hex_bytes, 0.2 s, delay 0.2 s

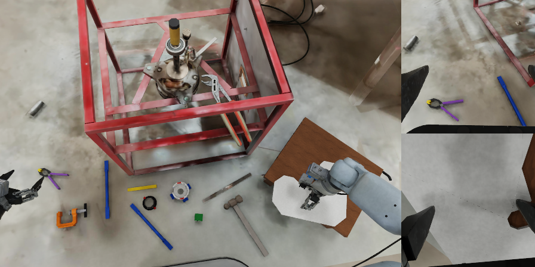R 482 1127 120, -6 99 -16, 54 16 82, 90. L -526 930 176, 16 58 80, 98 0 -20, 101. Camera 1297, 4 94 33, 100 -5 0

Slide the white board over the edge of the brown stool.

8E88197AC7CB7E973420E800800800800800800000
